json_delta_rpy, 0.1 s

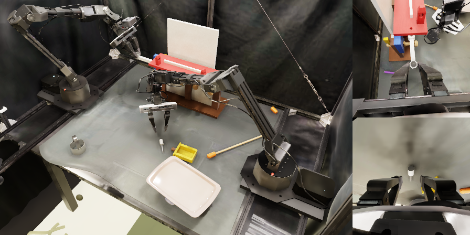R -16 -12 51, -40 -32 -86, 63 -77 -1, 32. L 201 239 218, 2 -69 -72, -100 -1 -1, 19. Camera -682 -461 855, 64 36 -68, 49 -87 0

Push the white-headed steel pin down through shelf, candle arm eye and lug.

{"right": {"grip": 0.55}, "left": {"position": {"x": 0.2, "y": -1.8, "z": -0.1}, "grip": 0.00}}
